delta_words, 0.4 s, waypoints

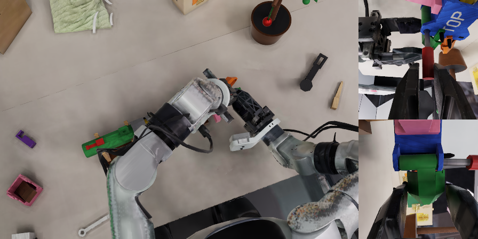R 130 849 318, -65 -1 76, 4 -100 2, 39. L 104 788 299, 44 82 36, -62 -1 78, 12. Camera 940, 0 96 30, 100 0 0

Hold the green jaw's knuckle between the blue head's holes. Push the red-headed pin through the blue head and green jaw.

R right 0 tipaway 0 open 11 L right 0 tipleft 1 close 4
